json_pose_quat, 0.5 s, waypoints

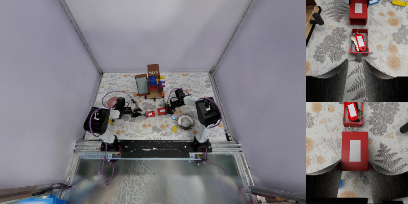R 291 -83 32, -10 83 -55, 99 14 3, 55. L 266 118 45, 15 -94 -30, -99 -16 -1, 33. Camera -173 -1 957, 51 2 -86, 1 -100 -2
{"right": {"position": [0.291, -0.083, 0.032], "rotation": [0.348, -0.573, -0.669, -0.321], "gripper": 0.055}, "left": {"position": [0.266, 0.118, 0.045], "rotation": [0.380, 0.612, -0.526, 0.452], "gripper": 0.033}}

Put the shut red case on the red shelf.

{"right": {"position": [0.285, -0.074, 0.023], "rotation": [0.368, -0.571, -0.661, -0.318], "gripper": 0.014}, "left": {"position": [0.259, 0.115, 0.042], "rotation": [0.398, 0.605, -0.521, 0.452], "gripper": 0.034}}
